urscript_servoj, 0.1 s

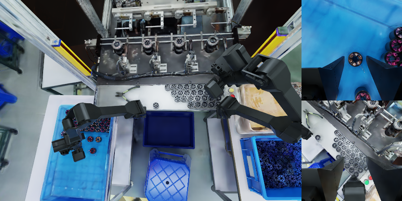R joints 46 43 68 -88 1 2, 95 -129 374, 34 33 -88, 69 -73 0, 44. L joints 116 126 60 5 0 0, -197 625 55, -22 45 -87, 90 43 0, 45. Camera -187 64 1022, 28 11 -95, 3 -99 -11
servoj([0.8001, 0.7475, 1.1947, -1.5287, 0.0164, 0.0350]) # right
rq_move(125) # right
servoj([2.0300, 2.1976, 1.0505, 0.0915, 0.0014, 0.0082]) # left
rq_move(122) # left

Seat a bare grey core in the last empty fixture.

servoj([2.0311, 2.1621, 1.0560, 0.0527, 0.0009, 0.0084]) # left
rq_move(123) # left
